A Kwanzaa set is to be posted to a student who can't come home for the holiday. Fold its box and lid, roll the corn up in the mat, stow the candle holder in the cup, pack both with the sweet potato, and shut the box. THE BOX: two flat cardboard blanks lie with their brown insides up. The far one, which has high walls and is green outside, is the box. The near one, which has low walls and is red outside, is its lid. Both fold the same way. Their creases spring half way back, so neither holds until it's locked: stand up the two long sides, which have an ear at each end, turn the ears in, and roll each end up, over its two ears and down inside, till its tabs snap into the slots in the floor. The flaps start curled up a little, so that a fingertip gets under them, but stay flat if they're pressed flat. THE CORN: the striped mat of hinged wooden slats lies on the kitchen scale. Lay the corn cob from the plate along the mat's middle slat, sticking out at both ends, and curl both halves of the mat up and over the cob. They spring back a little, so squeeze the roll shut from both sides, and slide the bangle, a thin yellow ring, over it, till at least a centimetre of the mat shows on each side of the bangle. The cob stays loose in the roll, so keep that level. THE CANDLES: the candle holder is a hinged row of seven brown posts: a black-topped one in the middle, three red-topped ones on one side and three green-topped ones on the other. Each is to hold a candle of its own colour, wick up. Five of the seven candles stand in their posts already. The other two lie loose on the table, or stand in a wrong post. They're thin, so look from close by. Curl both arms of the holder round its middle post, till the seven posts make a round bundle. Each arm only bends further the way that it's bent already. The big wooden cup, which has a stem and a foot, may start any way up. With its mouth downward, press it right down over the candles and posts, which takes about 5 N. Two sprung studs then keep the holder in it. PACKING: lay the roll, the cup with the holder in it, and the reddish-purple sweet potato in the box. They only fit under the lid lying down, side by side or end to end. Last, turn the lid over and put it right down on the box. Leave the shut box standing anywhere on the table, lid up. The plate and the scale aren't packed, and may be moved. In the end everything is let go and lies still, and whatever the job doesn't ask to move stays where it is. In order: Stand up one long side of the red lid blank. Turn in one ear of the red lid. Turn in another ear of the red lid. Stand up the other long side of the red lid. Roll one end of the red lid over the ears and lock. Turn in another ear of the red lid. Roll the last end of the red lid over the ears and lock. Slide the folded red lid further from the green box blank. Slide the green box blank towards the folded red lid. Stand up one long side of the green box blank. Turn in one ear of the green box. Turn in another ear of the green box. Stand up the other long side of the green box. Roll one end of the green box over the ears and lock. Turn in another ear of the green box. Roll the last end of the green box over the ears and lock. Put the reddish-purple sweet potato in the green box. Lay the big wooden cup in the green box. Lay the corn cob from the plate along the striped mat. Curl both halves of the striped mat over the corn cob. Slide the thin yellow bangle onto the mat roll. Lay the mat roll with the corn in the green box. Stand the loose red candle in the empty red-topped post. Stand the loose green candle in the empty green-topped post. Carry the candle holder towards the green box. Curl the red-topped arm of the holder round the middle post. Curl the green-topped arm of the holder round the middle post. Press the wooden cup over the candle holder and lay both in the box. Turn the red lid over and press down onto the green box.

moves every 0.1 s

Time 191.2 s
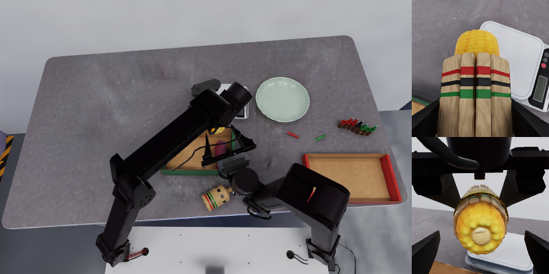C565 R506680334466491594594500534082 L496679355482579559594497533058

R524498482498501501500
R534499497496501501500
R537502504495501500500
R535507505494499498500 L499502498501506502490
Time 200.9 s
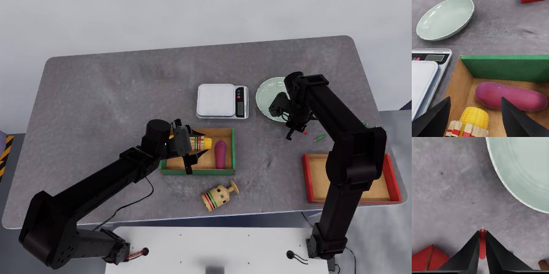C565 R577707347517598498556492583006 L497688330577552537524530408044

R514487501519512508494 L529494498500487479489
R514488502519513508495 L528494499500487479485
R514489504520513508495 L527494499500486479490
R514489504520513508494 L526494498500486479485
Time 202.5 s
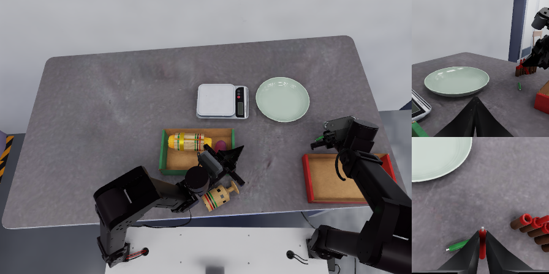C565 R602702343506568573596477513006 L524686326575499566566499425000

R518488504522513507494 L498501501
R519488504523513507494
R519488503523512507494
R512488504516507505494
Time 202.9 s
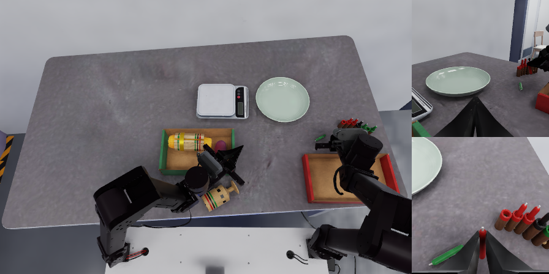C565 R608703342513553584599484495006 L523686326575499566566499425000

R511486504515507504494
R511489503515507504494
R512492501514508504494
R508489502511505502494
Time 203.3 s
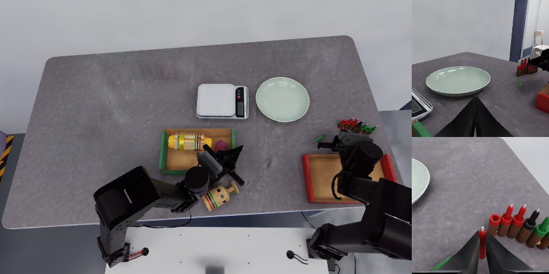C565 R611702343518541590598492485006 L523686326575499566566499425000

R508489502510505502494
R509491501510506502494
R510493500510506503494
R511491500511507503494
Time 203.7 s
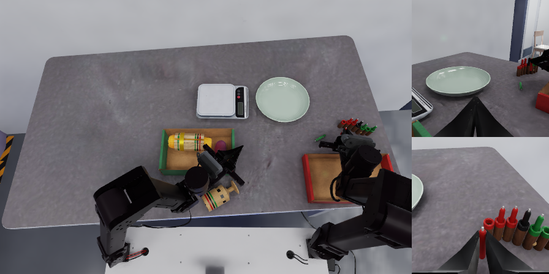C565 R613702343520534592598496480006 L523686326575499566566499425000

R509491500510506502494
R506491500507504500494
R504491501504502500494
R503493501
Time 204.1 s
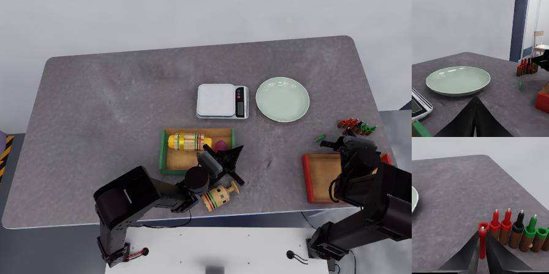C565 R615701343524529593597500475006 L523686326575499566566499425000

R503494500
R503494500
R502495500
R501497501
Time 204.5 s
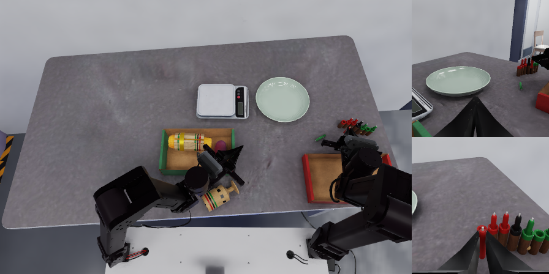C565 R615700343524528593597500475006 L523686326575499566566499425000

hold
hold
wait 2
R503501508
R505501516
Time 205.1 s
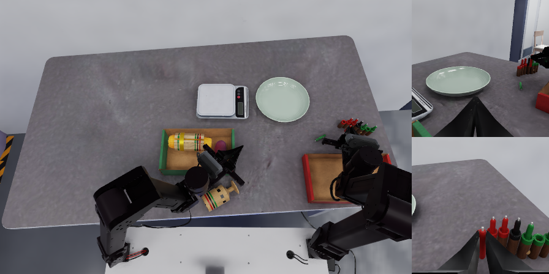C565 R616699344525527593597500474006 L523686326575499566566499425000

R503502512
R502503510
R502504512
R502504513
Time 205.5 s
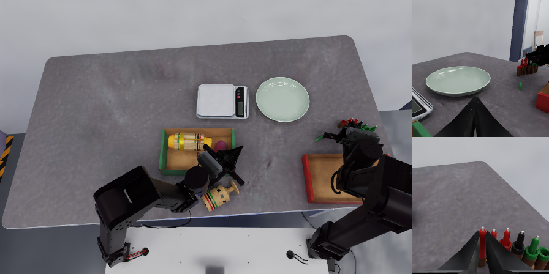C565 R618699349525526593597500474006 L523686326575499566566499425000

R500504507
R500504505
R501504507
R501503508
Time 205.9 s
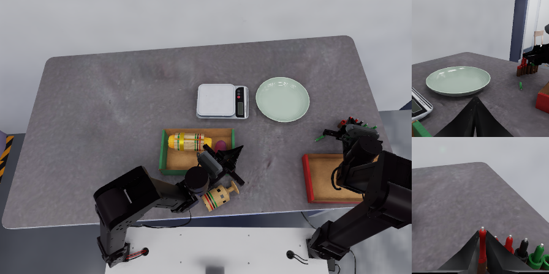C565 R618700352525526593597500474006 L523686326575499566566499425000

R501504508
R501504507
R500504506
R499503503
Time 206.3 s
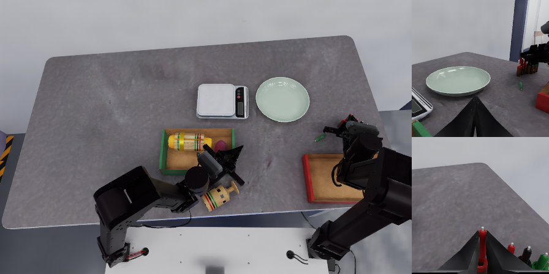C565 R619700355525526593597500474006 L523686326575499566566499425000

R499503501
R499503500
R499503500
R499503500
R499503500
R499502501
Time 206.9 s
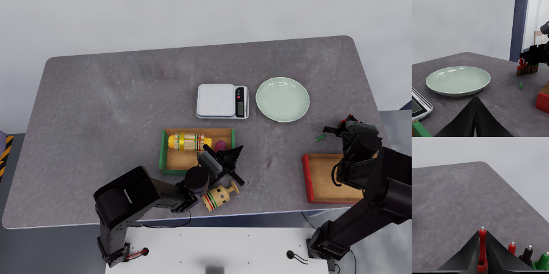C565 R619700355525527593597500474006 L523686326575499566566499425000

hold
hold
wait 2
R499503500
R500506500
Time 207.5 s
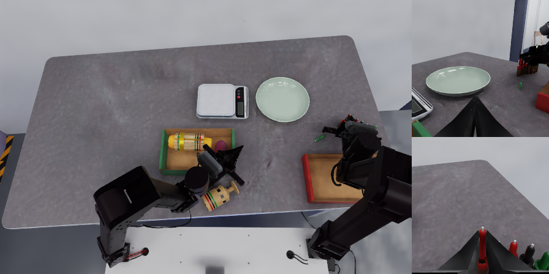C565 R619702355524528593597500474006 L523686326575499566566499425000

R500506500
R500505500
R500504500
R500505500
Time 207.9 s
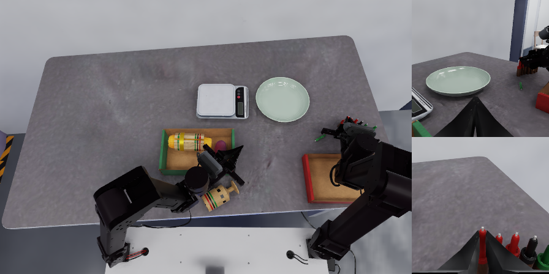C565 R619704355525528593597500474006 L523686326575499566566499425000

R500505501
R500504500
R500504500
R500504500
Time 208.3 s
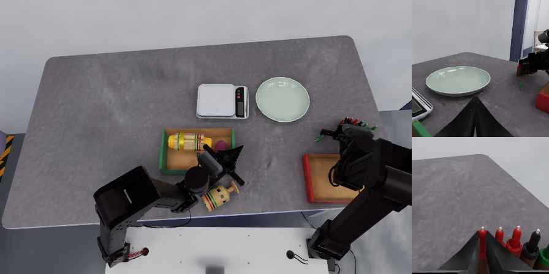C565 R619706355525528593597500474006 L523686326575499566566499425000

R500504500
hold
hold
hold
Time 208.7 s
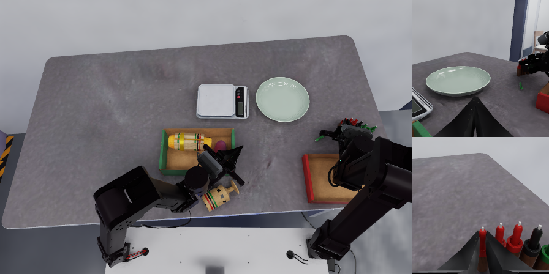C565 R619708355525528593597500474006 L523686326575499566566499425000

hold
R500499500501500499514
R500500500501500499505
hold
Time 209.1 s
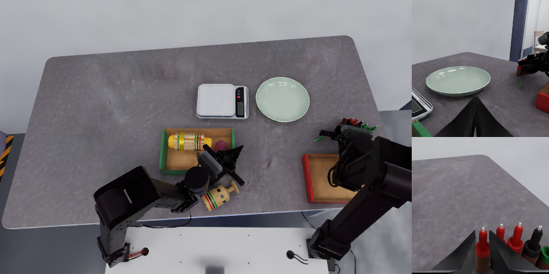C565 R619707355525527593597500474013 L523686326575499566566499425000

hold
hold
hold
R498498492
R496495485
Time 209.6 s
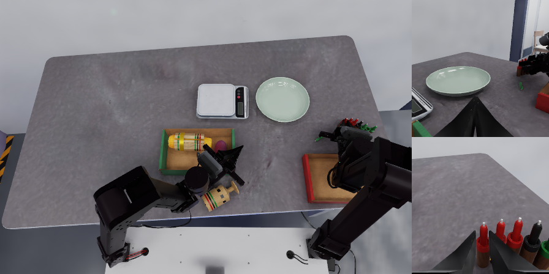C565 R618708353525528593597500474012 L523686326575499566566499425000

R494490482499498498500
R494488482498496496500
R493491487494492493504
R492494492492489491500
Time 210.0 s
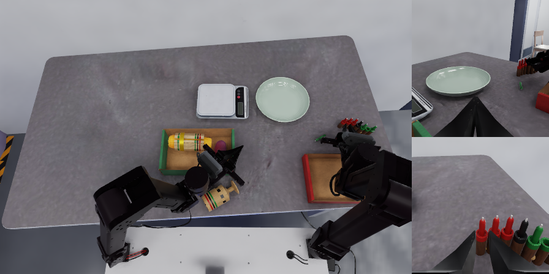C565 R617703348523528593597495478013 L523686326575499566566499425000

R492495495490486489500
R492495497489485488500
R492495498488484488500
R491496498488484488500
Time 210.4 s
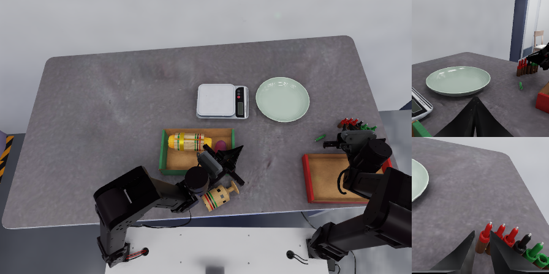C565 R614700347512536593598479496014 L523686326575499566566499425000

R491498497488484487500
R491499497488484487500
R491500497488484487505
R491500497488484487505
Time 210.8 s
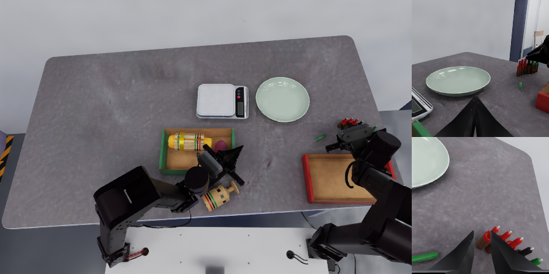C565 R612699346501549587590462521016 L523686326575499566566499425000

R491500497488483488500
R491499497489483488500
R491500496489483488500
R490501496489484488500
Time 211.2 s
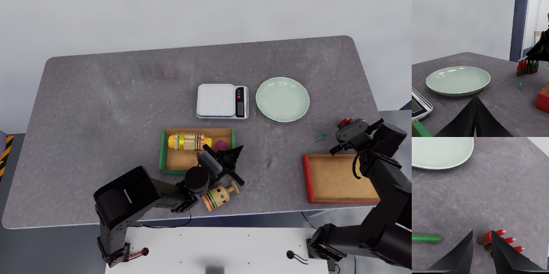C565 R610698346493561579577453543017 L523686326575499566566499425000

R489500497489483488500
R491500496489484487500
R492502496488484487500
R492504495488484488500
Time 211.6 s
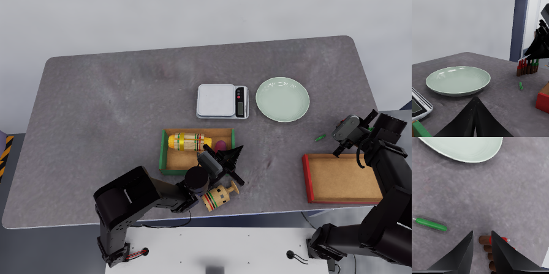C565 R607698346490571570561448561017 L523686326575499566566499425000

R492503495488484488500
R492502495488484488500
R492503496488484488500
R492503495488485488500
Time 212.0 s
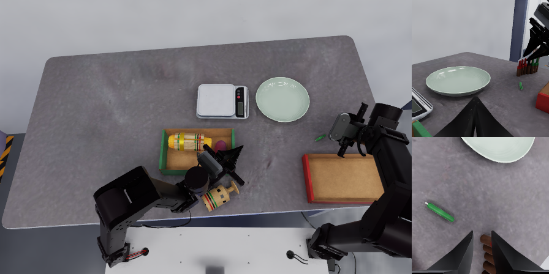C565 R605698345490581558538449577017 L523686326575499566566499425000

R492504494488485488500
R493503494489484488500
R493504495488484488500
R493504495488484488500
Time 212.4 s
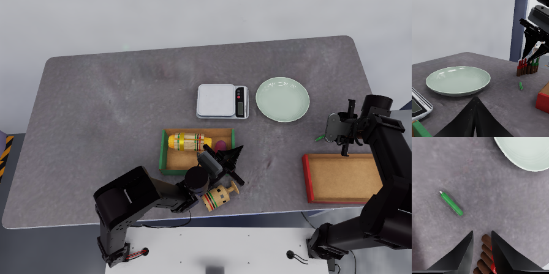C565 R603699345496590544511457590017 L523686326575499566566499425000

R492506495488485489500
R493506494488485489500
R493507494488485488500
R494507494488485488500
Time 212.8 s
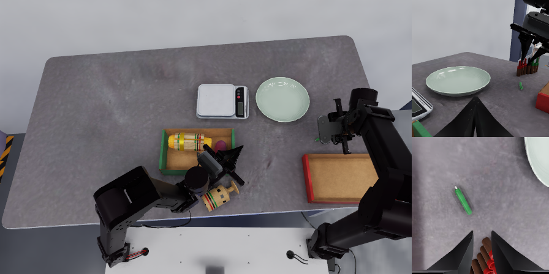C565 R600701344504595531487469594017 L523686326575499566566499425000

R494509494488485488500
R494510494488484488500
R494510494489485489500
R495509495490488491500
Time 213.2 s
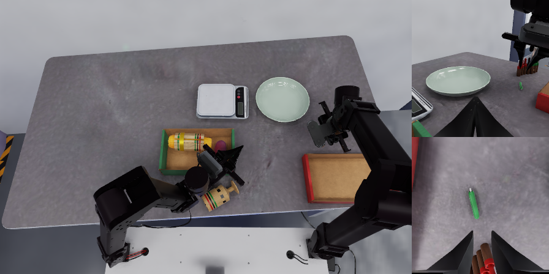C565 R598705343514597522466484593017 L523686326575499566566499425000

R496507495491490492500
R496506495492491493500
R496507495492491493500
R497507495491490493500
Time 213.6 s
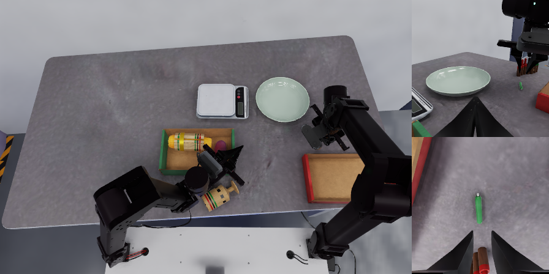C565 R597707343522596516455496589017 L523686326575499566566499425000

R497505495493493495500
R498502495496496498500
R499501496497499500500
R499500496
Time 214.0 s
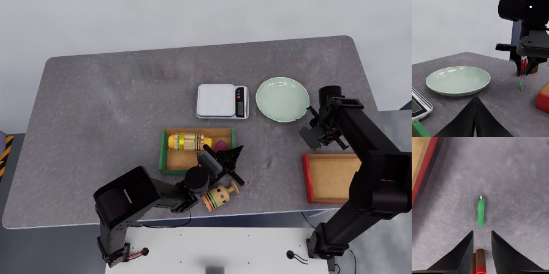C565 R597708343525596514451500587017 L523686326575499566566499425000

R499500496
R499500496
R499500497
hold
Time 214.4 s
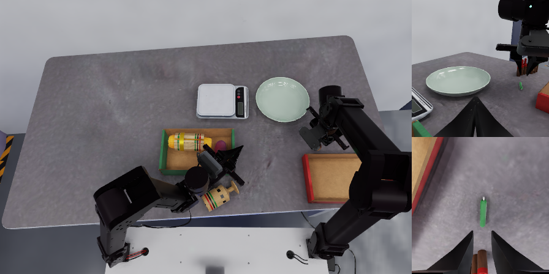C565 R597708342525596513451501587017 L523686326575499566566499425000

hold
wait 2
R500504500
R499507500
R499507501
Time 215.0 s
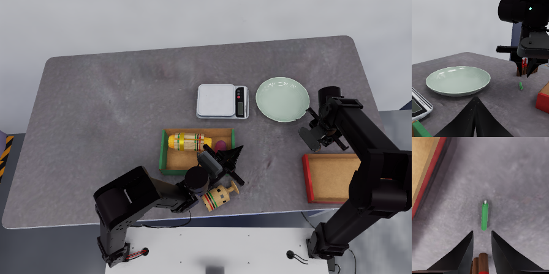C565 R597710342525596512450502587017 L523686326575499566566499425000

R500507502
R499508502
R499508501
R499507501
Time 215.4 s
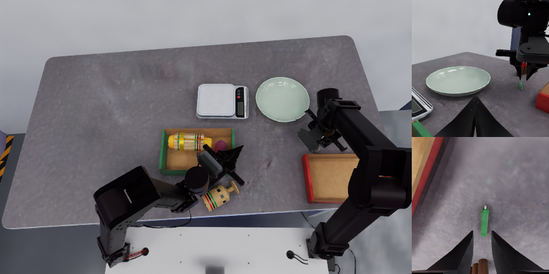C565 R597712342525596512450502587017 L523686326575499566566499425000

R499507502
R499507502
R499508501
R499508501
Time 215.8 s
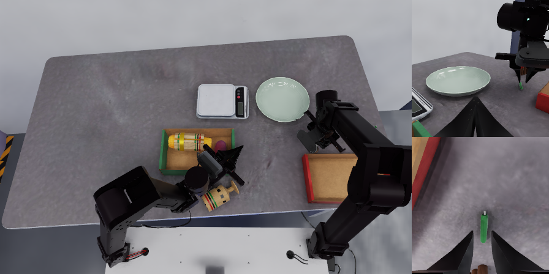C565 R597714342525596512450502587017 L523686326575499566566499425000

R499507501
R499507502
R499508502
R499506501
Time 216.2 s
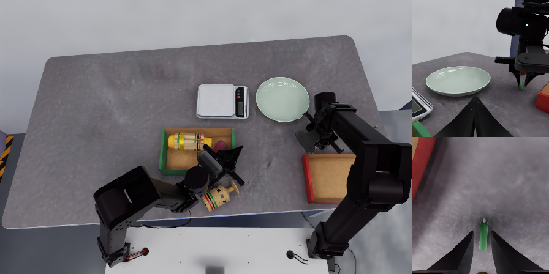C565 R597717342525596512450502587017 L523686326575499566566499425000

R499505501
R499506501
R499507501
R499507501
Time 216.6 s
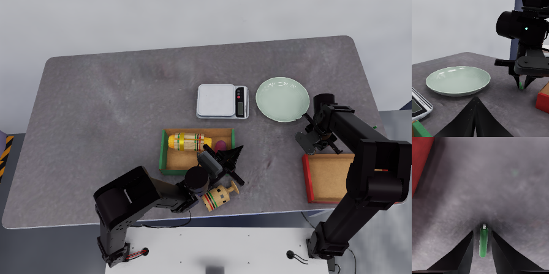C565 R597719342525596512450502587017 L523686326575499566566499425000

R499506501
R499506500
R500500500
hold
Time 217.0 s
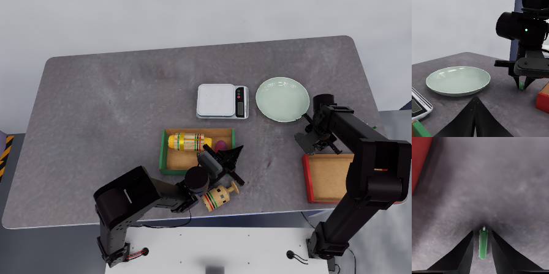C565 R597720342525596512450502587017 L523686326575499566566499425000

R500500499
hold
R500500500500500500493
R500500500500500500493
R500500500500500500494
hold
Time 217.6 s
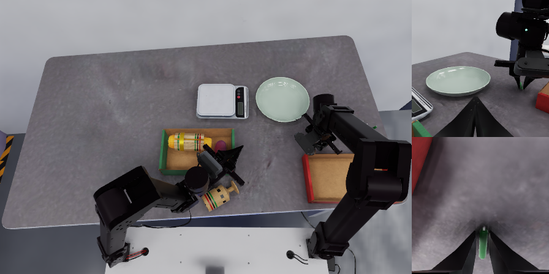C565 R597720342525596512450502587012 L523686326575499566566499425000

hold
hold
R500500500500500500488
R500500500500500500488
R500500500500500500494
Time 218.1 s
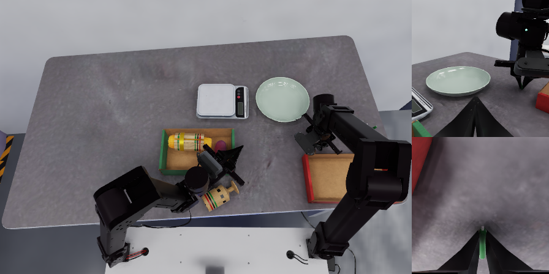C565 R597720342525596512450502587006 L523686326575499566566499425000

R500500500500500500494
R500500500500500500494
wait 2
R500485500
R500470500
R502467499503504503494
R505475497504507506494
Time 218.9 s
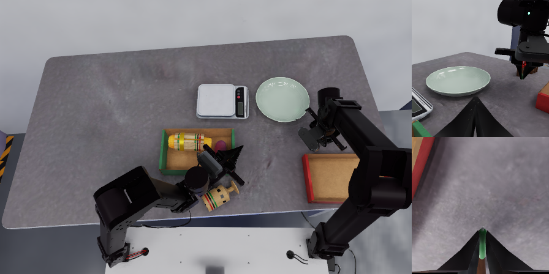C565 R597711343523596514452499588006 L523686326575499566566499425000

R507485495505510509494
R507487497507511510494
R507489498509513511494
R508491499510514512494
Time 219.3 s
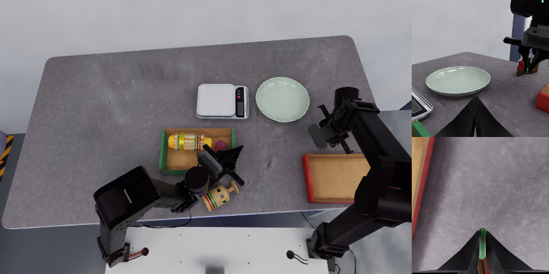C565 R600707341514597518464489593006 L523686326575499566566499425000

R509492500510514512494
R509492501511514512494
R508492501511515513494
R509492501511515513494
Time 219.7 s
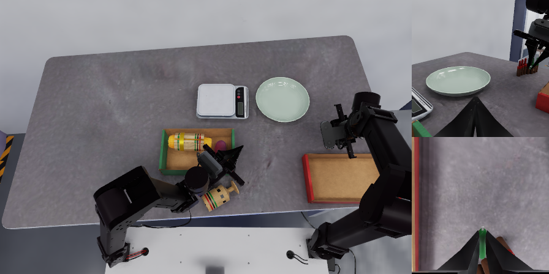C565 R604704340502596528487472595006 L523686326575499566566499425000

R509493501511515513494
R509493501512515513494
R509492502512515513494
R509492502512515513494
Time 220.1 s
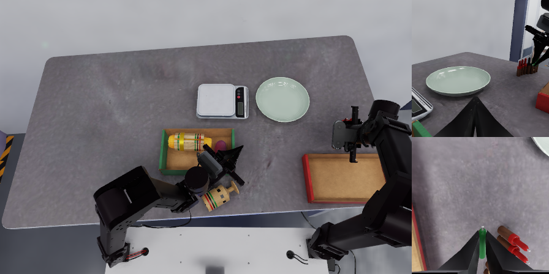C565 R608703339494591540511460591006 L523686326575499566566499425000

R509492502512515513494
R510492502512515513494
R510492503512515513494
R510492503512515513494
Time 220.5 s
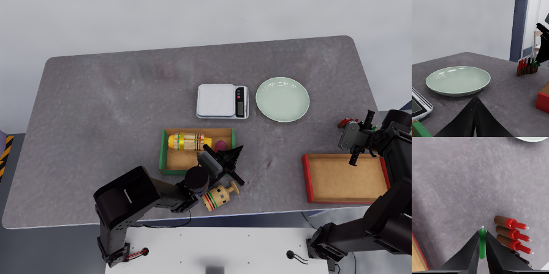C565 R612702338489585551532454583006 L523686326575499566566499425000

R510493502512515513494
R511493502512515513494
R511492502512515513494
R511492503513515512494
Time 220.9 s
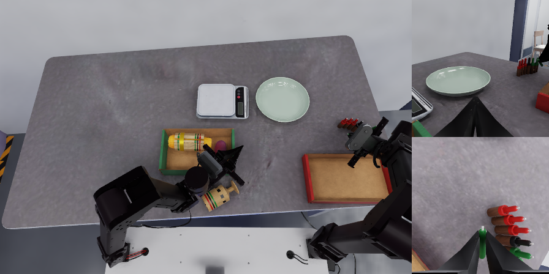C565 R615701338487576563554452569006 L523686326575499566566499425000

R511492503513515512494
R512492503513515512494
R513492502512515513494
R513493502512515513494
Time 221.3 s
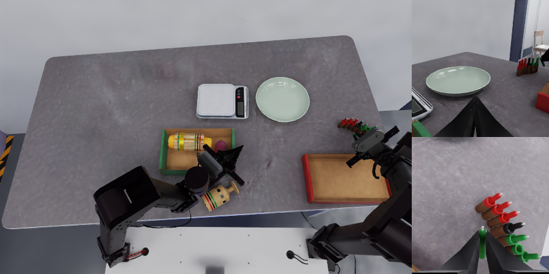C565 R620701337489564576576456548006 L523686326575499566566499425000

R512493502513515513494
R512493502513515512494
R513494502513515512494
R514494501512515512494
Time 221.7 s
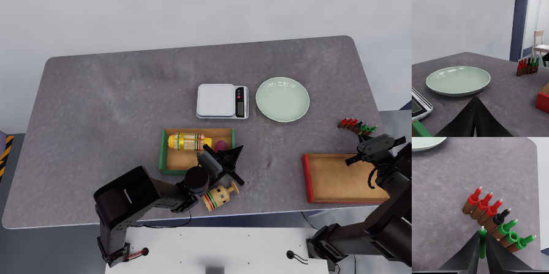C565 R624701336496552585590464527006 L523686326575499566566499425000

R514494501512515512494
R514493501513515512494
R514494500513515512494
R515493500513515512494
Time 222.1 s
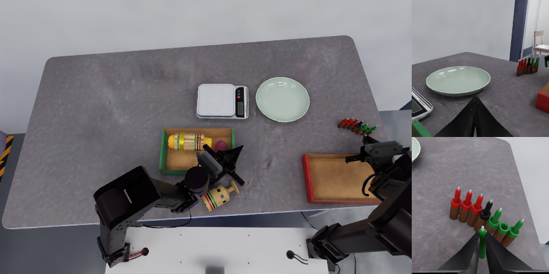C565 R628701336504541591597478506006 L523686326575499566566499425000

R511493501509510507494
R511493501508510506494
R511494500508511506494
R511495499508511507494
